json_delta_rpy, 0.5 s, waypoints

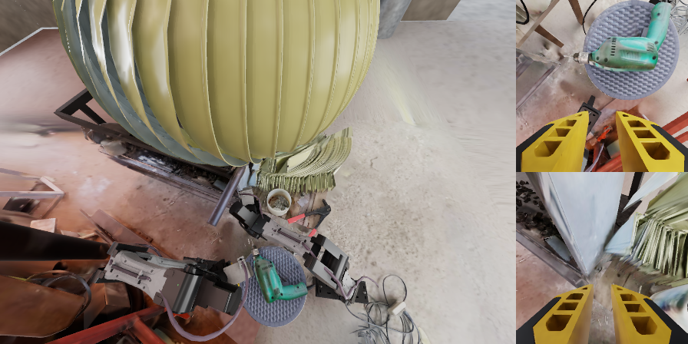R 329 127 106, 78 23 -57, 31 -95 4, 18. L 8 123 214, 16 -27 -95, -85 -52 1, 30. Camera 53 5 887, 48 11 -87, 12 -99 -6

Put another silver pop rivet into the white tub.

{"right": {"position": {"x": 14.0, "y": -24.7, "z": -80.8}, "rotation": {"roll": 1.3, "pitch": 7.7, "yaw": -3.2}, "grip": 0.21}, "left": {"position": {"x": 0.4, "y": 0.2, "z": -0.3}, "rotation": {"roll": -0.3, "pitch": 0.1, "yaw": 0.6}}}
